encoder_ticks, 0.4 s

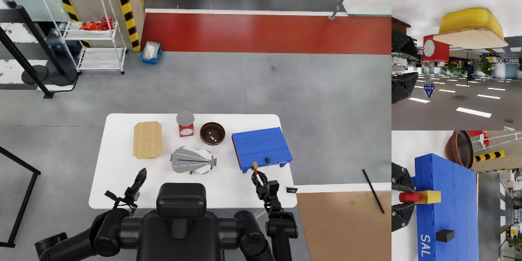R joints 47 -26 -27 -124 -32 14 14, 357 -402 116, 89 13 -43, 14 -99 -1, 15. L joints 34 62 -30 -121 129 -25 -38, 355 218 145, 93 -37 0, 0 0 100, 20. Camera -88 -32 1374, 49 -2 -87, 0 -100 2
2585,1754,1745,643,1685,2207,2208,15,2433,2751,1711,666,3515,1761,1621,20

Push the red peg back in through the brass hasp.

2584,1754,1747,639,1685,2210,2201,32,2433,2751,1711,666,3515,1761,1621,21
